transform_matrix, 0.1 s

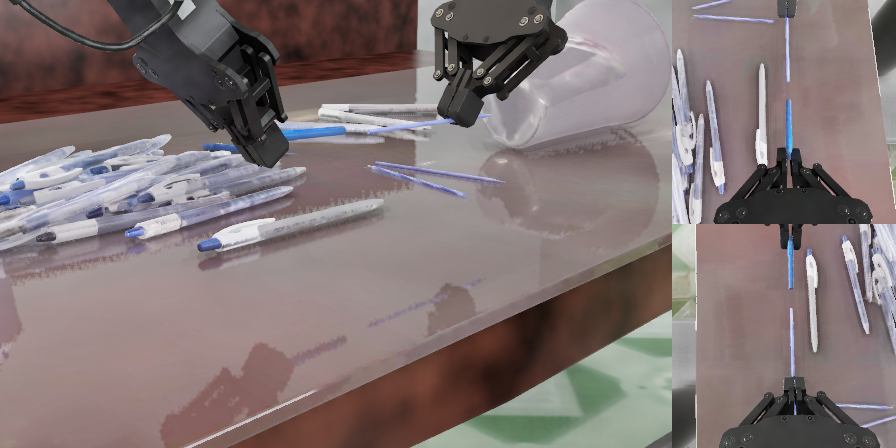R 241 97 61, 0 57 -82, 100 1 0, 1. L 240 240 61, 0 -58 -81, -100 0 0, 4. Camera -132 496 160, 74 -60 -30, -63 -77 -1
right matrix: -0.015 1.000 -0.005 0.241 0.823 0.015 0.567 0.097 0.567 0.004 -0.824 0.061; gripper: 0.001
left matrix: 0.005 -1.000 -0.001 0.240 -0.813 -0.004 -0.582 0.240 0.582 0.004 -0.813 0.061; gripper: 0.004

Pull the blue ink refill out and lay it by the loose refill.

right matrix: -0.005 1.000 -0.005 0.241 0.819 0.007 0.574 0.098 0.574 -0.001 -0.819 0.063; gripper: 0.000
left matrix: 0.012 -1.000 0.006 0.242 -0.821 -0.014 -0.571 0.245 0.571 0.002 -0.821 0.059; gripper: 0.000
